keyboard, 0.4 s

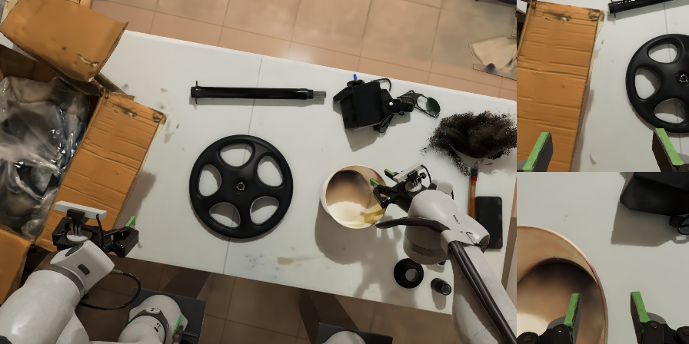R 370 1081 31, -39 78 48, 84 10 53, 50. L -315 781 -59, 7 87 50, 98 3 -19, 91. Camera 1194, 0 100 4, 100 0 0

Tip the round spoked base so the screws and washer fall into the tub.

R> d2 r20 s3 x1 L> d25 f14 s3 k2 e2 j1
